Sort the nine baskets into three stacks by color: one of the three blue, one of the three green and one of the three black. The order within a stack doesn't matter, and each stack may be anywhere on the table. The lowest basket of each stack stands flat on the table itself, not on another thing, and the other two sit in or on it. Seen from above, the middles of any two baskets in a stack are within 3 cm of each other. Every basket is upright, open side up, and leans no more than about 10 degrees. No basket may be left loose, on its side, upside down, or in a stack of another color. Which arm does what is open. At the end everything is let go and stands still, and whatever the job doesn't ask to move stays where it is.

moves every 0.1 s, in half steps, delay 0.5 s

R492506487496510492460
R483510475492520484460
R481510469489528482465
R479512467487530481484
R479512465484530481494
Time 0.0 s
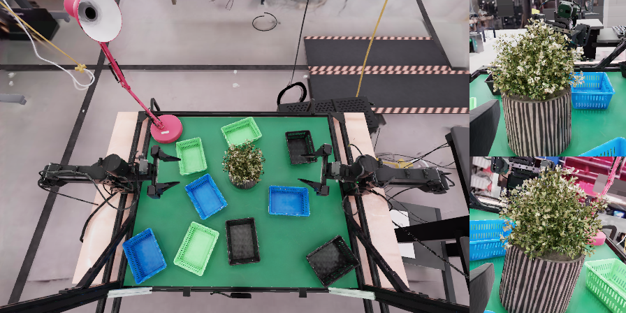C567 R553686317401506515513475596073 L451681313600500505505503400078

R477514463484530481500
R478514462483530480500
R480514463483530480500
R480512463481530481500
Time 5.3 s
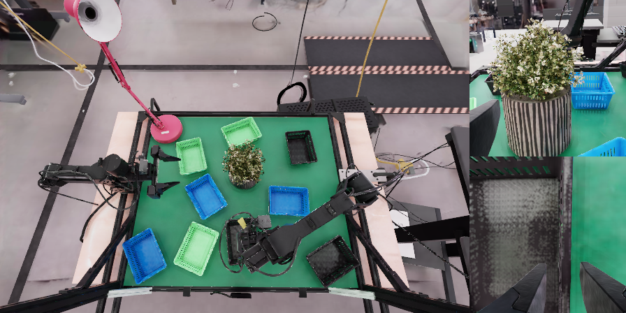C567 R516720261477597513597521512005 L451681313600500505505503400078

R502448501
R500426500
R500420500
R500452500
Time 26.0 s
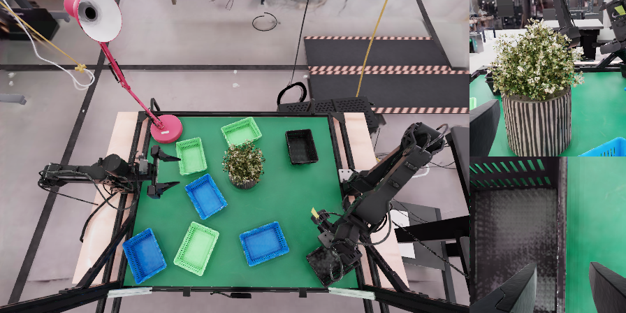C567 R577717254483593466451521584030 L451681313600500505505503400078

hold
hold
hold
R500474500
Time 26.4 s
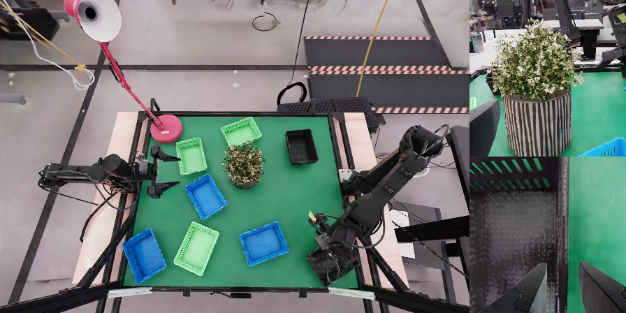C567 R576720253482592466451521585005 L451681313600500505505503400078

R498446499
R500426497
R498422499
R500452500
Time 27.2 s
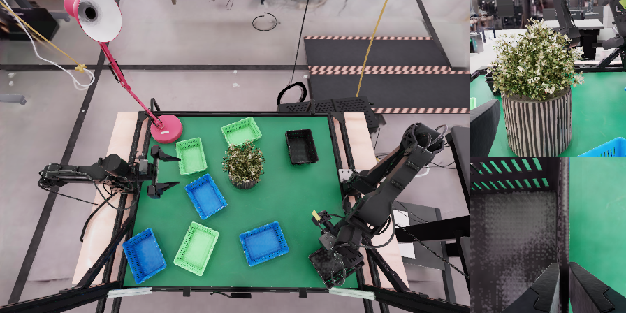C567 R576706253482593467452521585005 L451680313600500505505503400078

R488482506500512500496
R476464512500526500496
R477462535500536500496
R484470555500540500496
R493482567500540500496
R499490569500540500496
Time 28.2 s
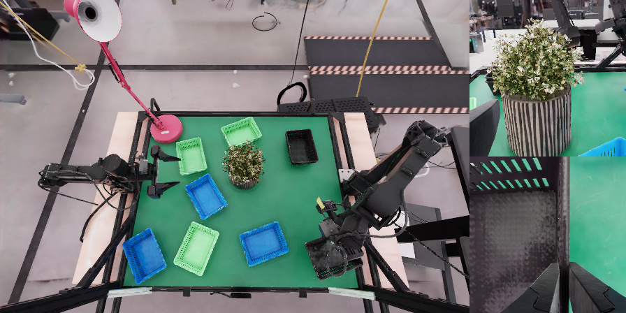C567 R572698264472593474481521596005 L451680313600500505505503400078

R508502570500540500496
R508502570501540498496
R508500570500540500496
R506500569500540500496
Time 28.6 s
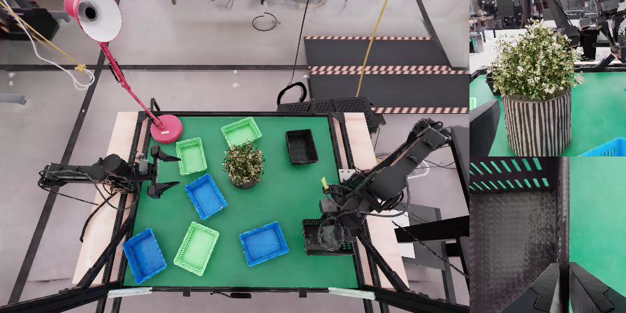C567 R573697278466592482507521597005 L451680313600500505505503400078

R505500571500540500496
R507502572501540498496
R509502572501540498496
R509500569500538500496
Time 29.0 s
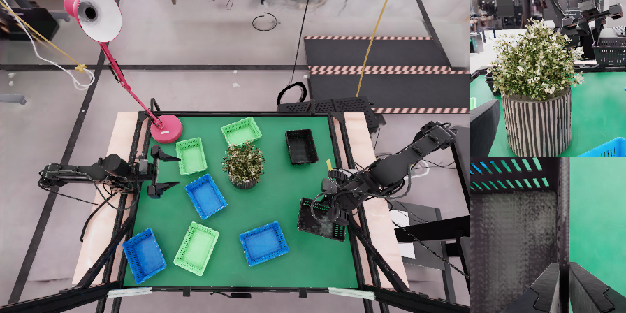C567 R574697292463593492534521592005 L451680313600500505505503400078

R508500570500538500496
R506500569500538500496
R509502569500538500496
R509500569500540500496
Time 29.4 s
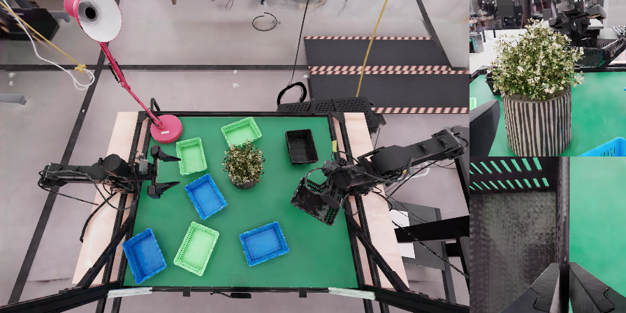C567 R575697305462593502556521580005 L451680313600500505505503400078

R509502569498540499496
R507500568498538499496
R506500569500538500496
R506500569502538501496
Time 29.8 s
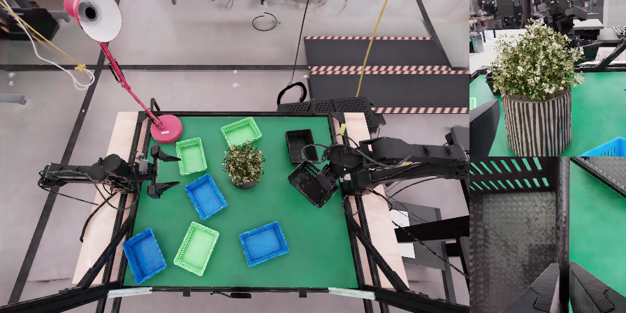C567 R577697321464592514577521560005 L451680313600500505505503400078

R506502569500538500496
R506504569500538500496
R508508570500532500496
R507510568500524500496
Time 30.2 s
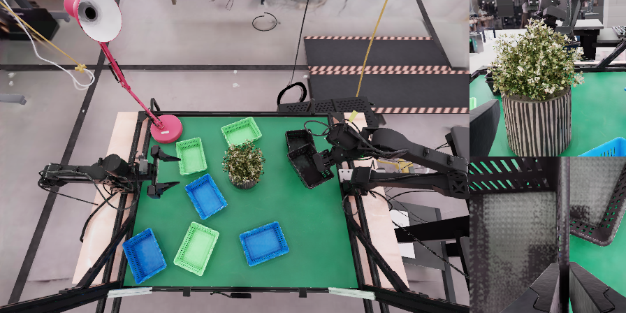C567 R578696333467592522589522541005 L451680313600500505505503400078

R504506542500512500496
R501520523
R501534513
R502538511
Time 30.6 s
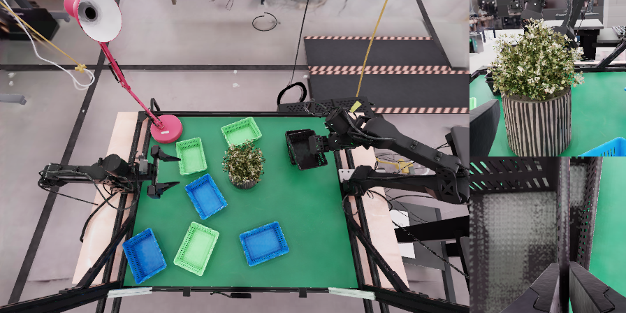C567 R580698347476593528597521516005 L451680313600500505505503400078

R501530506
R502524501
R501522498
R500518500
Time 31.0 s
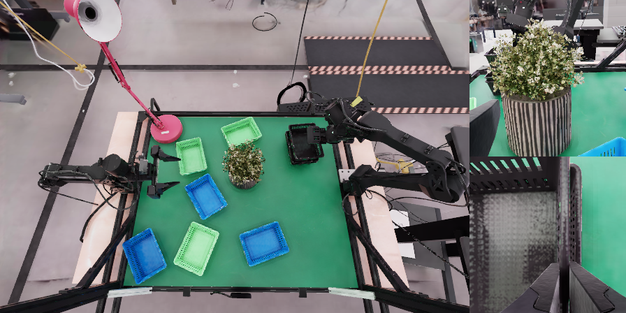C567 R580703354477593530597521511005 L451680313600500505505503400078

R500512500
R500510500
R500510500
R498510499
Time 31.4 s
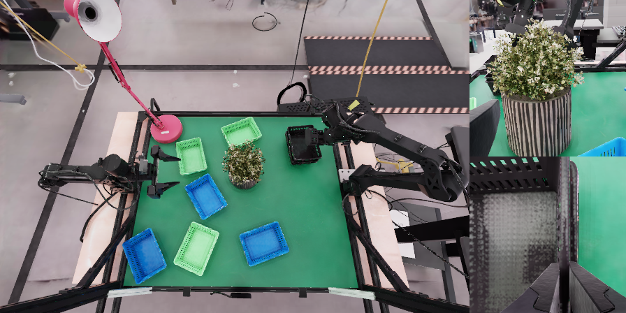C567 R580708354477593530597521511005 L451680313600500505505503400078

R500510497
R501512498
R500508500
hold
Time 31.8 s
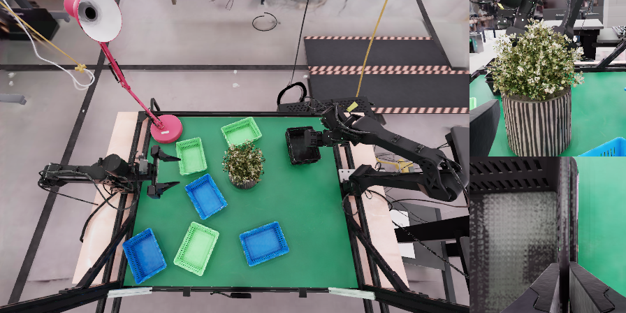C567 R580710354477593530597521511005 L451680313600500505505503400078

hold
hold
hold
R500500500500500500515
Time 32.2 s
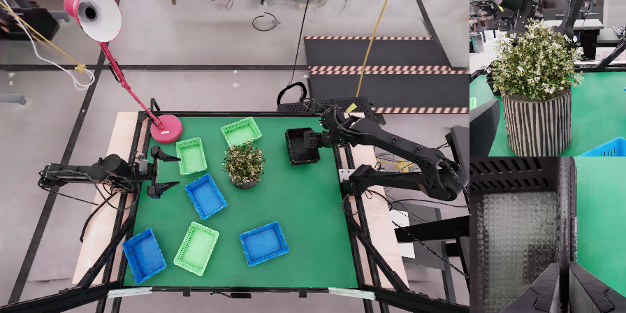C567 R580711354477593529597521511005 L451680313600500505505503400078

R500498500500500500515
R502500501500500500513
hold
hold
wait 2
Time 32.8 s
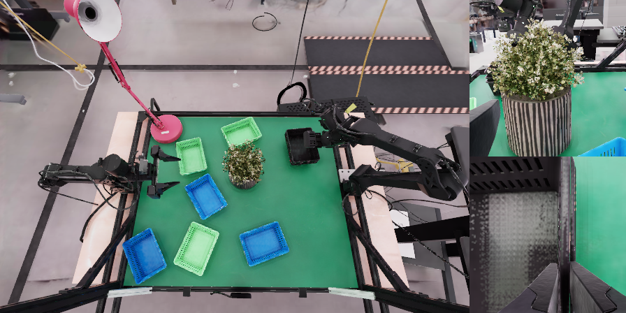C567 R580711354477593529597520511018 L451680313600500505505503400078

R504480491 L493510482497510510460
R509460484 L484518464496520519460
R511444485500502500540 L480522450494526525465
R511440488500502500540 L478522449495526526484
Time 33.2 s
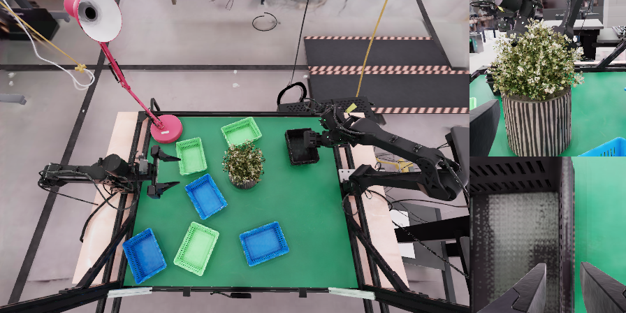C567 R580711354477593530597520511020 L451680313600500505505503400078

R509436492502500501540 L478522449497528528494
R506436495502500501527 L478522449497528528500
R504442498500500500515 L478524449498528526500
R501448498500500500505 L478524449500528527500
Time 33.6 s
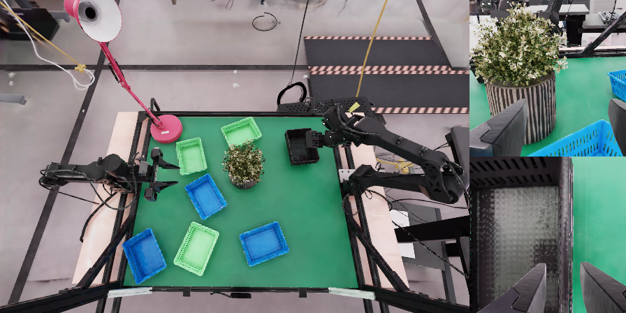C567 R582705352477593529597521511032 L449684307599511494493501400037

R500458500 L480524450503530527500
R500468500 L478520452503530527500
R499484502 L478522452505530526500
R500496503 L477522451505530526500
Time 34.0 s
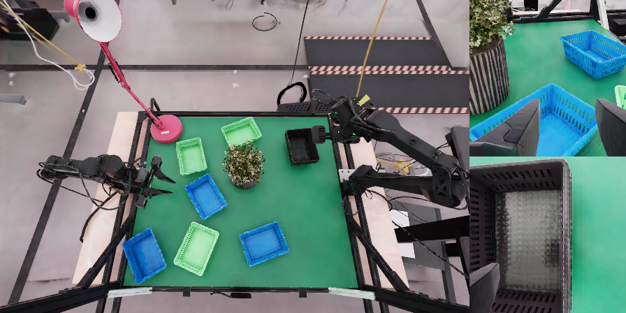C567 R583692351477593530597521511078 L445688297592529475475496403031

R502500501 L477522451508530526500
L477522451508528526500
L478520452509528524500
L480522453509530524500
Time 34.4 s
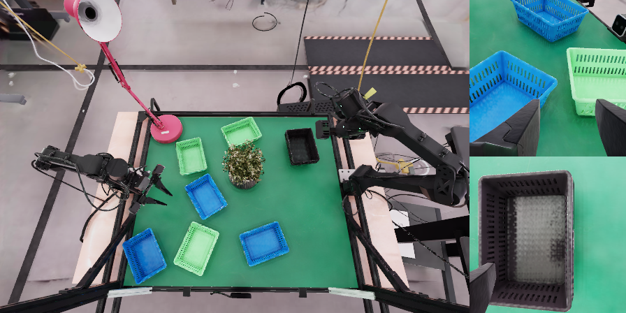C567 R583686351477593530597521511078 L440693287578546458457491410031

L480522453512530524500
L478522452513530522500
L479522455515530521500
L482524460513528519500
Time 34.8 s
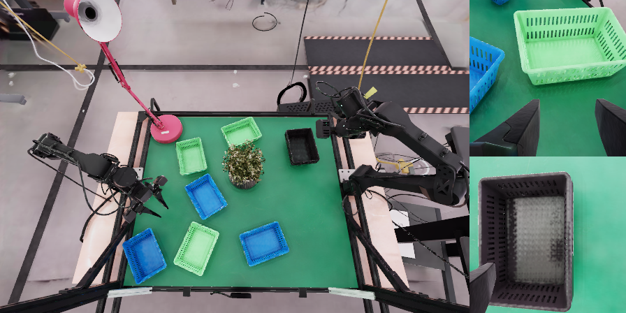C567 R583686351477593530597521511078 L435698276556562446439486422031

L490514473508518513500
L492512477507514510500
L491512478507516510500
L491512478508516509500
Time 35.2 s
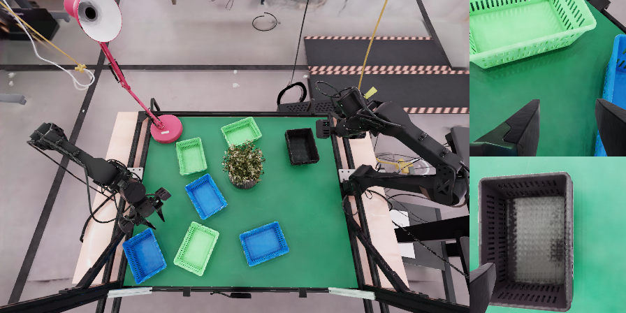C567 R583686351477593530597521511078 L431703267533575443427482434031

L493510482505512506500
L497506488504508505500
L499506492505506504500
L499504492503506502500
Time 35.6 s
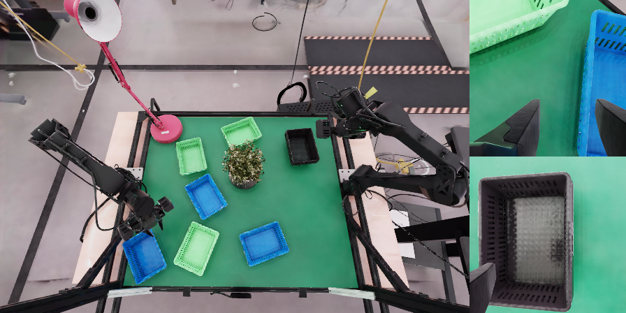C567 R583686351477593530597521511078 L429706262522580444422480441031

L499506492502506504500
L499506492504506505500
L499506492505506504500
L498506493503506502500
